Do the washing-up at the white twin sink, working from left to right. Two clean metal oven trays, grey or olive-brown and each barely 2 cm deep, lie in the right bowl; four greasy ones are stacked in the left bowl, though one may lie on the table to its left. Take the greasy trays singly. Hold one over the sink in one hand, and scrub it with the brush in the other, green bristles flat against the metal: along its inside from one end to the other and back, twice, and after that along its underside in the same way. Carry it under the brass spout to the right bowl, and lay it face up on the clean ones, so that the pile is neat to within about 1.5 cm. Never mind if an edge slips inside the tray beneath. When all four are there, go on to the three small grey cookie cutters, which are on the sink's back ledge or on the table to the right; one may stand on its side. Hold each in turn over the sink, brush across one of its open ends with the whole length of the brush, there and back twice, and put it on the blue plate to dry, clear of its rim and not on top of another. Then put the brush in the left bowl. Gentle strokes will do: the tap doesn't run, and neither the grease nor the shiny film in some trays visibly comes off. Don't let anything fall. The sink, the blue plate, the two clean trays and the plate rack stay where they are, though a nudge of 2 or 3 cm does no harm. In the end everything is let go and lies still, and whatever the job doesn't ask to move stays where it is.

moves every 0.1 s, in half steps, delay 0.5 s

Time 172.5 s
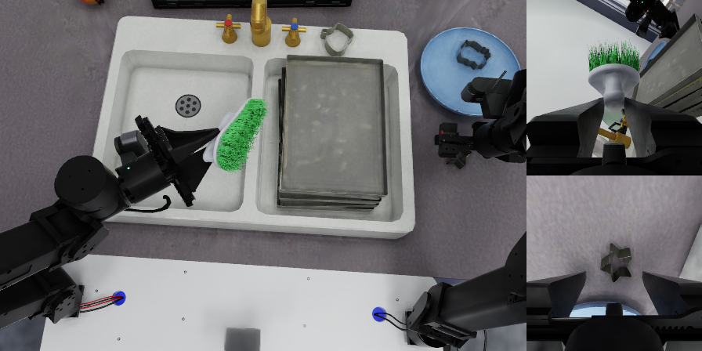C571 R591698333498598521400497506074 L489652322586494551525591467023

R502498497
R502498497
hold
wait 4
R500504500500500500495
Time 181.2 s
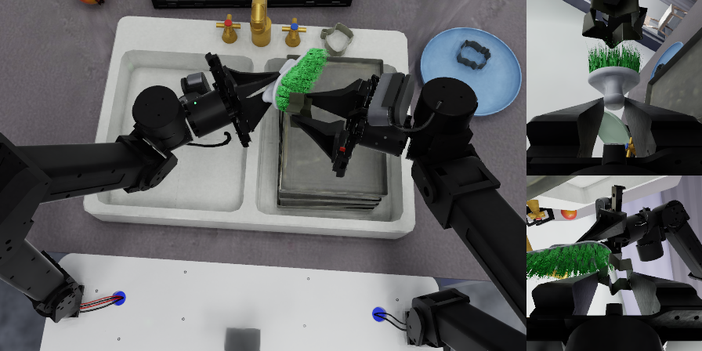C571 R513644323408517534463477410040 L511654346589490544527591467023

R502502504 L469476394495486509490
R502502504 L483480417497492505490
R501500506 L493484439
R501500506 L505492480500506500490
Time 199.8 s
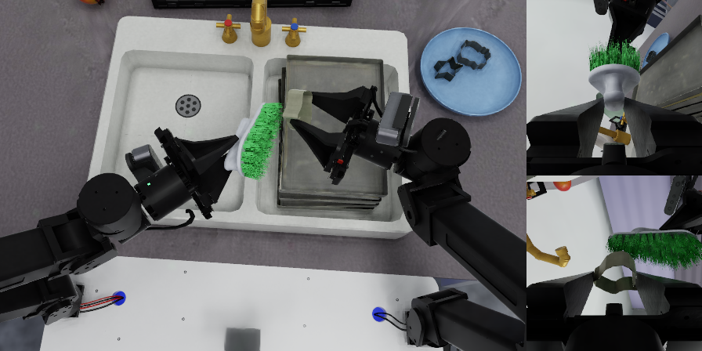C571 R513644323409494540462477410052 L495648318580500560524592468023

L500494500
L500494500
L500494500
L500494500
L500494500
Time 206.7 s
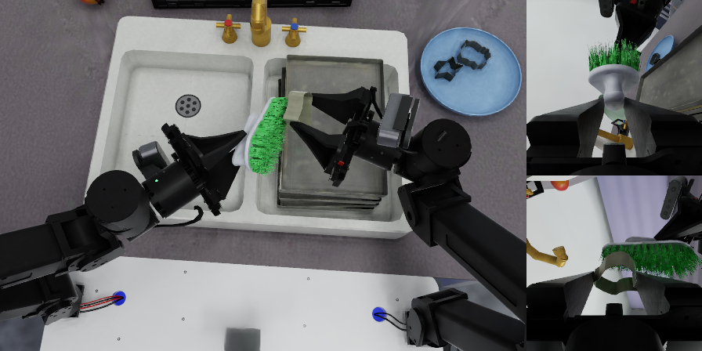C571 R513644322408493539464477410052 L498646318579499561525591469023

R502496504 L474512505502514492490
R504496505 L484506499501512494490
R504496505 L493504500501506498490
R504496505 L496506502501500503490
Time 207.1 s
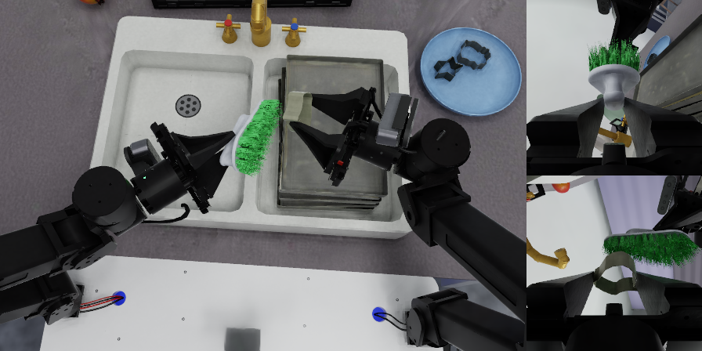C571 R512644322408494539463476410052 L492650321582497557525591468023

R504496505 L499508502
R504496505 L499508502
R502496504 L497506501
R502496504 L497506501
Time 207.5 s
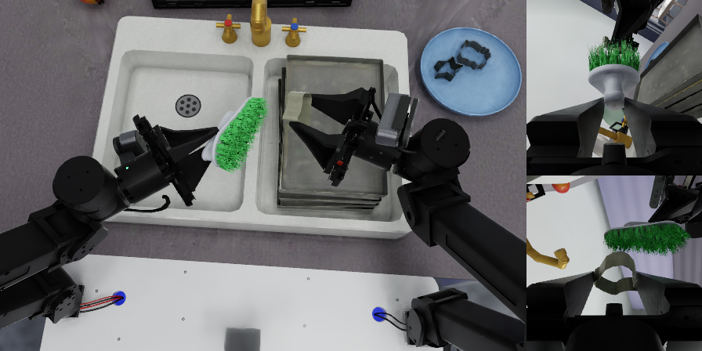C571 R512644322408494539463476410052 L488651322586493551527591467023

R502496504 L499506502
R502496504 L499506502
R502496504 L499506502
R502496504 L499506502
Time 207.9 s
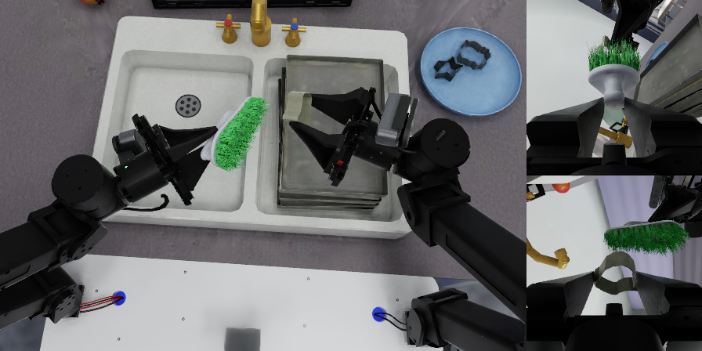C571 R512644322408494539463476410052 L488651322586494551526591467023

L499506502
L499506502
L499506502
L499506502
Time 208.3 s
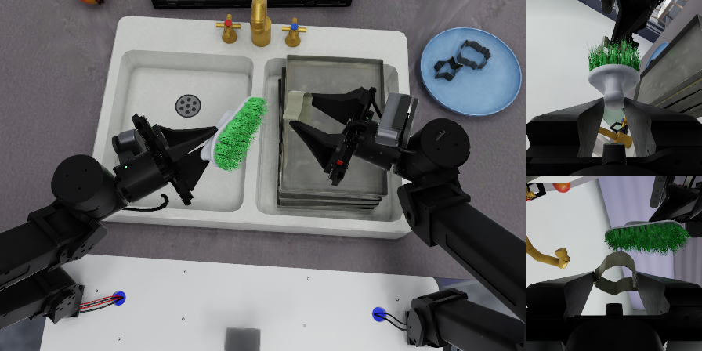C571 R512644322408494540463476410052 L488651322586494551526591467023

L499506502
L499504502
L499504502
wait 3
R513506506495504497490 L496504502503500507490
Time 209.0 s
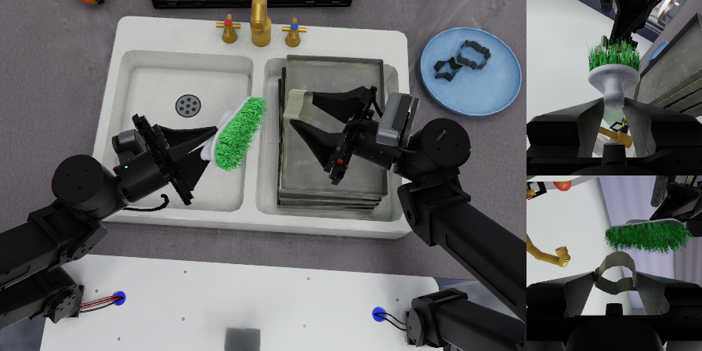C571 R513644322409494540462477410052 L488651322586494551526591468023

R527512510491508495490 L493506503505502510490
R556524523482516487490 L491508506514506523490
R577536531475522480490 L489508510521508531490
R603548539465528474490 L484514511526510542490
R615560542459532470490 L480520514528512550490
R621564544458534469490 L480522514530512554490
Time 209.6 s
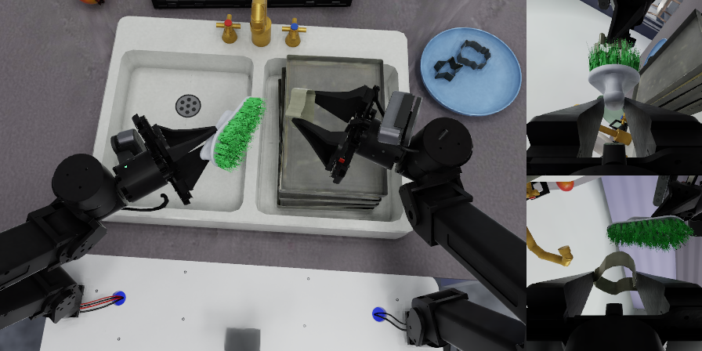C571 R515644324410495543459476412052 L487652323585497552523592469023

R622566542458534469490 L478524512532512555490
R625564544458536469490 L477524514532514555490
R626562542458536469490 L476524516532514555490
R625562541458536469490 L477524514532514555490
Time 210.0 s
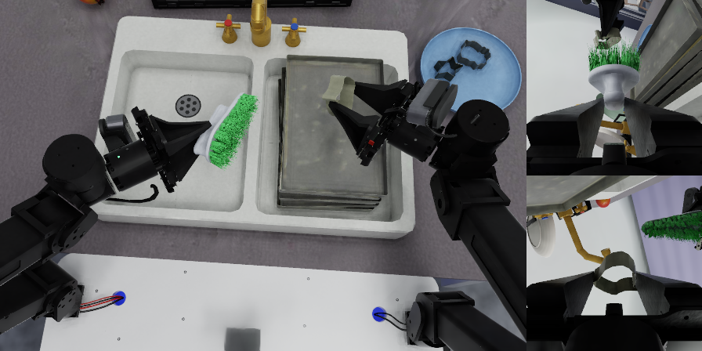C571 R533650334421517559438469428052 L484654326587510549499598482023

R623564540458536469490 L474524515532512555490
R621568539459534470490 L472522518535512554490
R621570539461534471490 L473520521533512553490
R621572539461536471490 L473520521532510555490
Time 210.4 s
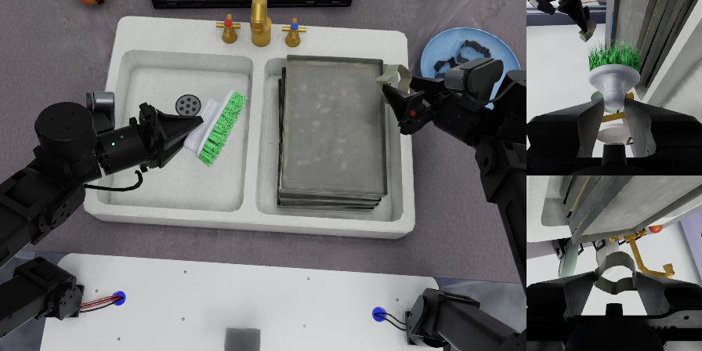C571 R556660345444547568417468454052 L480658330584529546466594502023

R620572541462536470490 L473518521532510555490
R606574534466532475490 L471520520532510555490
R594578527470530479490 L471518520533512553490
R564580518480522487490 L472516523533512553490
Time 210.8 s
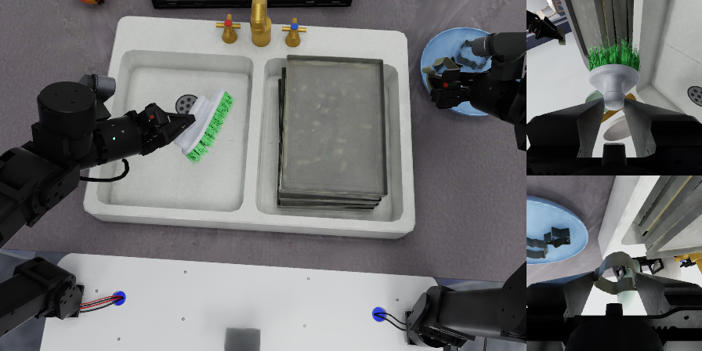C571 R579672356472572563404477483052 L476662333575547548438575523023

R542580512486516492490 L474514524533510553490
R521564508493508496490 L475512522531508549490
R511552505498506499490 L476510520528508546490
R505532503502506501490 L482508517521506534490
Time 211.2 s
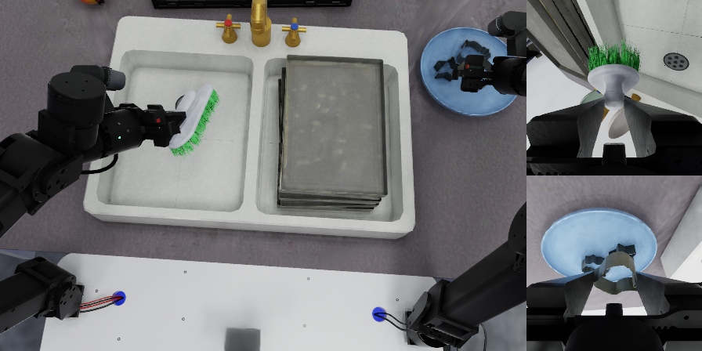C571 R600687366498587549400495506052 L470667336560559554420544540023

R505522503502506501490 L487506513515504526490
R499510502501502503490 L496500507507502511490
R489508498498496503490 L502498501501500498490
R489508495 L504496498
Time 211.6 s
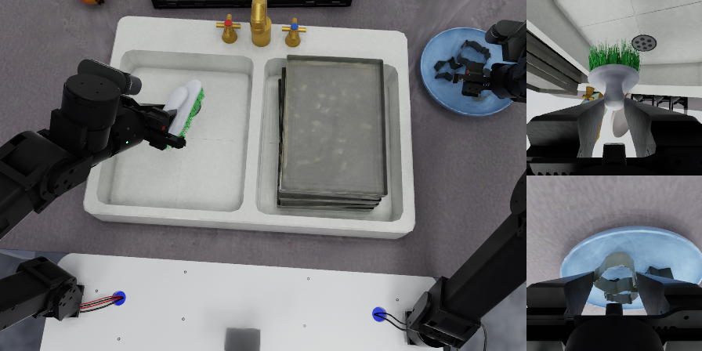C571 R606700368506590543401500513052 L466670340544565562414509551023

R490506496 L503496499
R491506499
R491506499
R491506499
